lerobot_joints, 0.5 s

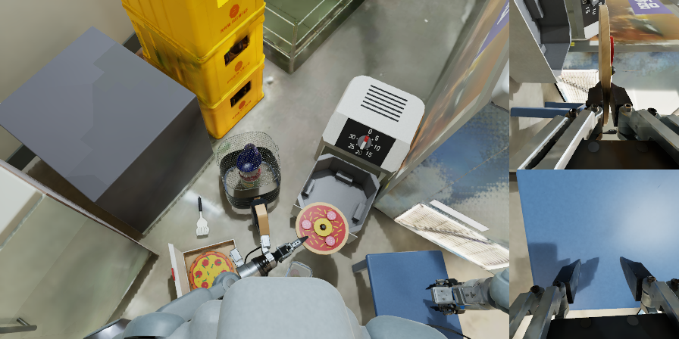R joints -32 -29 -54 113 7 19 -37, 118 -493 310, -1 20 -98, 100 8 0, 50. L joints 69 -55 27 -102 -103 -1 18, 294 -121 302, 54 -84 -7, 4 -5 100, 8. Camera 74 31 1449, 37 2 -93, 2 -100 -1
{"right_j1.pos": -32.0, "right_j2.pos": -28.9, "right_j3.pos": -53.8, "right_j4.pos": 112.8, "right_j5.pos": 7.2, "right_j6.pos": 18.6, "right_j7.pos": -37.4, "right_grip.pos": 49, "left_j1.pos": 69.3, "left_j2.pos": -54.5, "left_j3.pos": 27.3, "left_j4.pos": -102.1, "left_j5.pos": -103.2, "left_j6.pos": -1.4, "left_j7.pos": 18.4, "left_grip.pos": 8}

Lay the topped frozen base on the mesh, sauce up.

{"right_j1.pos": -32.0, "right_j2.pos": -28.9, "right_j3.pos": -53.8, "right_j4.pos": 112.8, "right_j5.pos": 7.2, "right_j6.pos": 18.6, "right_j7.pos": -37.4, "right_grip.pos": 49, "left_j1.pos": 71.8, "left_j2.pos": -54.0, "left_j3.pos": 21.2, "left_j4.pos": -102.8, "left_j5.pos": -107.0, "left_j6.pos": -6.4, "left_j7.pos": 16.5, "left_grip.pos": 3}
